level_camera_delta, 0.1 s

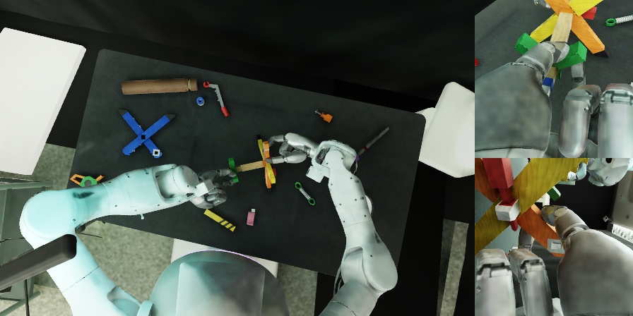R 91 1174 56, -89 22 -40, 16 -68 -72, 24, tips -48 -80 197, -46 -112 198, -27 -79 96, -7 -82 91, 12 -87 82. L -13 1163 -9, 93 20 30, 8 70 -71, 11, tips -46 84 191, -47 106 192, -26 78 96, -7 82 92, 11 86 82. Camera 1287, 0 100 4, 100 0 0

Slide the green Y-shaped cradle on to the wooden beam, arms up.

R500500500500500500476i500500500r500500500 L500500500501501501516t497494503i499504502m500500500r500500500
